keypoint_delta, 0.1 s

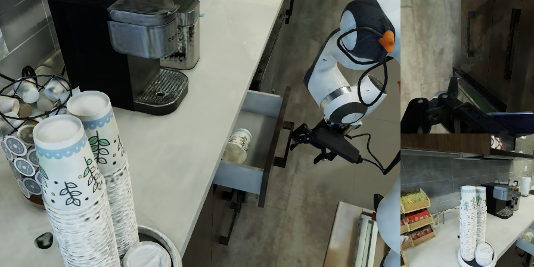R 334 911 919, -41 90 12, -87 -43 25, 87. Camera 763, 0 66 75, 100 0 0

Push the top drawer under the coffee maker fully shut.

R450509526506502496499501504
